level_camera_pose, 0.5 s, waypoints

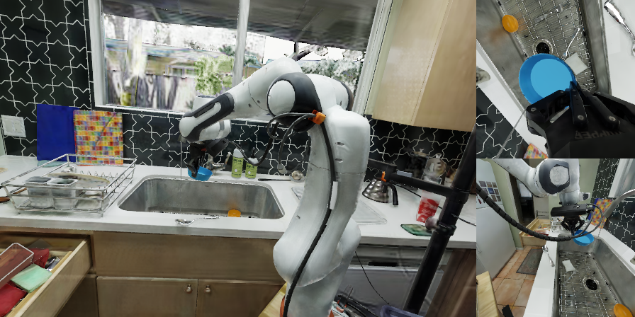R -151 364 940, -11 97 22, -31 18 -93, 3. Camera 505, 3 28 96, 99 -10 0
R462591485489597522469518407003

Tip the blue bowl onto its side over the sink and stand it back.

R470587494450586508470492405000
